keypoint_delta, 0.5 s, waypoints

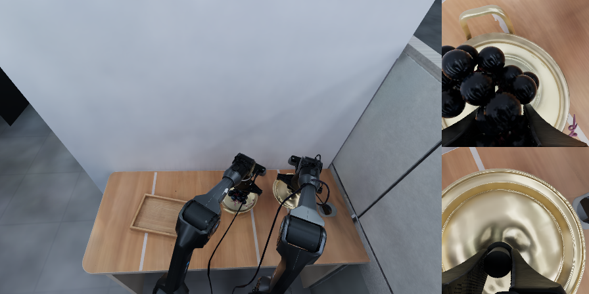R 319 801 483, 9 97 22, 93 0 -37, 22. L 113 841 498, 7 99 12, 84 1 -54, 33. Camera 952, 2 75 66, 100 -3 0

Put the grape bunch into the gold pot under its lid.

R500500500521500492479500508 L507550509458503498515503462
